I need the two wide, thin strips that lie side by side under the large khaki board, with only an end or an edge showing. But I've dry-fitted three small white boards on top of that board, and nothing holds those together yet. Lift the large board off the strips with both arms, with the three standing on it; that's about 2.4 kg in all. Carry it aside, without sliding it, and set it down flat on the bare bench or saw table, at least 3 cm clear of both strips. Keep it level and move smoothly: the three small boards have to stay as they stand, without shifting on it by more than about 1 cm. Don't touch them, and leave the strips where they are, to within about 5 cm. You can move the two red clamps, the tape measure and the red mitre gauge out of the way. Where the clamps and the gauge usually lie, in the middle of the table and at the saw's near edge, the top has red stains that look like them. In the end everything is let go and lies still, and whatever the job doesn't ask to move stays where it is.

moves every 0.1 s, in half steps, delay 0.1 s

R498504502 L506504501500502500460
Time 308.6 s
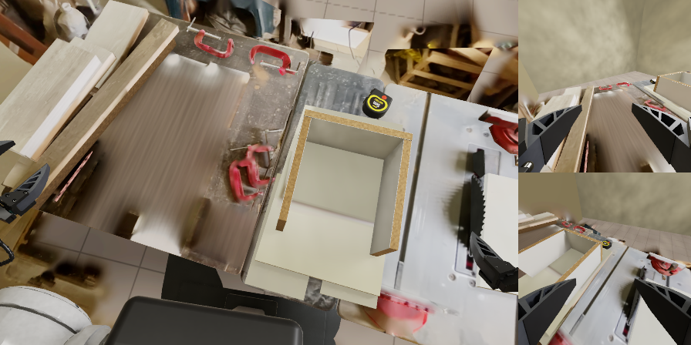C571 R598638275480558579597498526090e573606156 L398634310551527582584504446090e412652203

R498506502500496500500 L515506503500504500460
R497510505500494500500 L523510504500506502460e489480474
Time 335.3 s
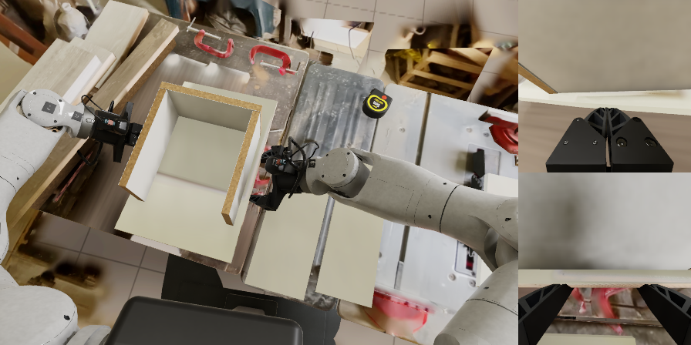C571 R496698318426565520526500597090e592609263 L436697343576565502484521404000e383626268

R488490500 L511500492
R488490500 L511500492
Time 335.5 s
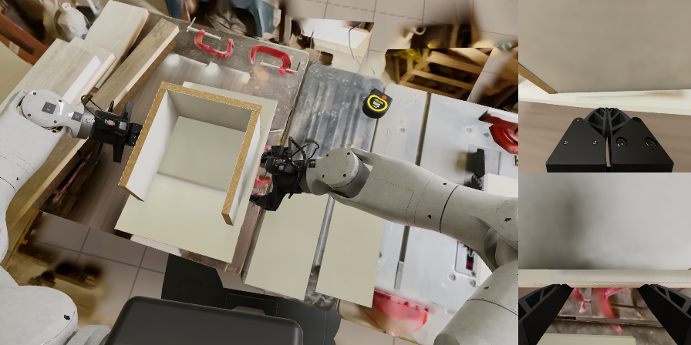C571 R496698318426565519526501597090e592609263 L436697343576565502484521404000e383626268

R486492501 L511500494
R486492501 L511500494
R488490500 L511500492
R488490500 L511500492
R486490501 L511500494
R486490501 L511500494
R488490500 L511500492
R499488496502498498500 L500498498498502502500
R509486494499498494500 L488494502499502506500
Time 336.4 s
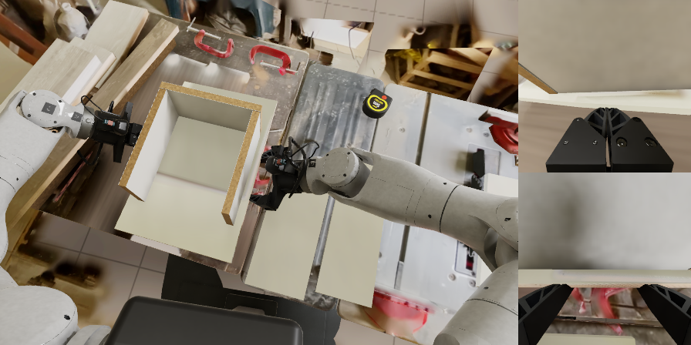C571 R496698317427565519526500597090e592609263 L436697343576565502484521404000e383626268

R519484492498500492500 L479492506502502508500
R519482494499500494500 L472490512503502507500
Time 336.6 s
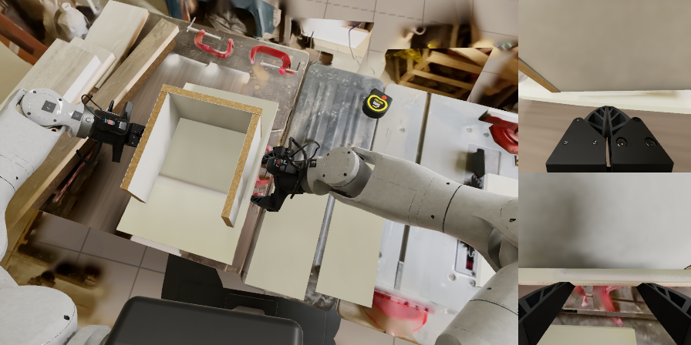C571 R498697317429568518526501597090e593608263 L435697343575567501483520404000e383625269

R521482492499498494500 L472488515503500507500
R529492490498500490500 L462494515502498510500
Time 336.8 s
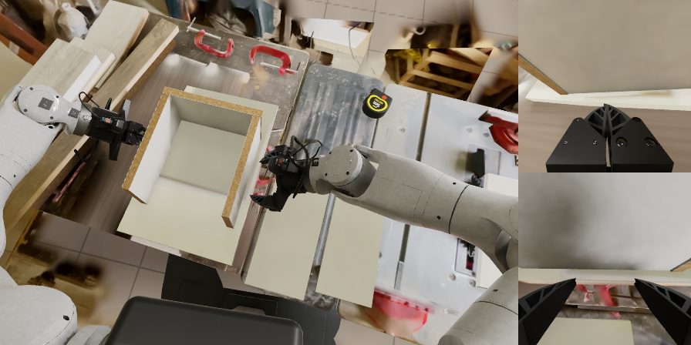C571 R500695316430569518525500597090e594605262 L433695344573568501481522404000e383624269

R531494490498500490500 L460494514502498510500
R529492490498500490500 L460494514504498511500
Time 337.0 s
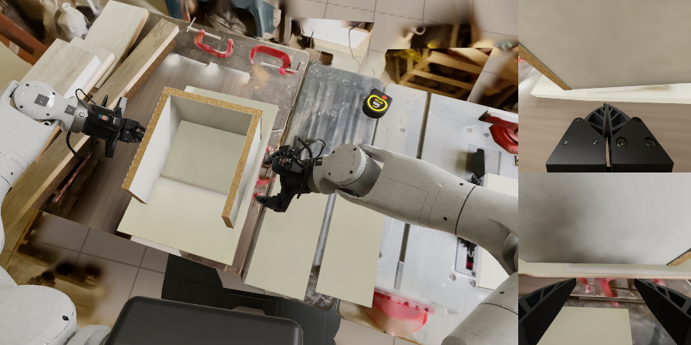C571 R503694315433572518526500597090e596604261 L430695345571570501481522404000e382624269

R521494494498500492500 L469496510503498507500
R535458489 L469452510501498506500
